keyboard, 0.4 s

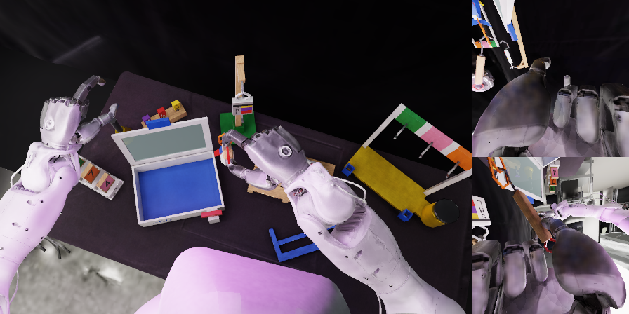R -16 668 248, -68 66 32, 10 52 -85, 17, tips -48 -81 193, -45 -107 194, -27 -77 97, -7 -80 91, 11 -88 81. L -300 721 407, 58 34 74, -34 -73 60, 49, tips -53 66 196, -52 124 196, -27 77 97, -6 80 92, 12 87 83. Camera 1032, 0 94 34, 100 0 0

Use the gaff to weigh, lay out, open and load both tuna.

R> d14 r1 w3 e1 x17
